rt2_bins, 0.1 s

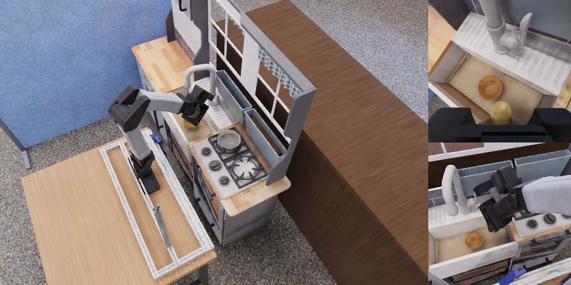R 286 124 28, 39 43 -81, 50 -84 -20, 28. Camera -66 -733 1209, 27 50 -83, 88 -47 0

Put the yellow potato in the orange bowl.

0 128 133 125 130 129 127 180
